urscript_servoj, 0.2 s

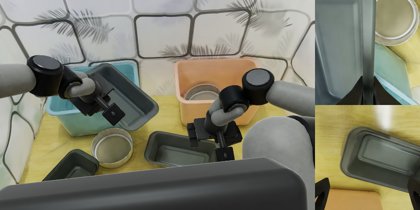R joints -30 78 -39 -135 -37 -45 -74, 307 -180 178, 0 0 -100, 1 100 0, 89. L joints -97 52 -100 -108 -9 0 -45, 421 120 261, 29 -10 -95, -59 76 -26, 9. Camera -48 -10 790, 65 -4 -76, -10 -99 -3
servoj([-0.5247, 1.3678, -0.6891, -2.3610, -0.6532, -0.7930, -1.2856]) # right
rq_move(3) # right
servoj([-1.6931, 0.9077, -1.7442, -1.8857, -0.1533, 0.0034, -0.7790]) # left
rq_move(230) # left

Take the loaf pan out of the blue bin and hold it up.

servoj([-1.7562, 0.9114, -1.8615, -1.9071, -0.2761, -0.2224, -0.6895]) # left
rq_move(255) # left
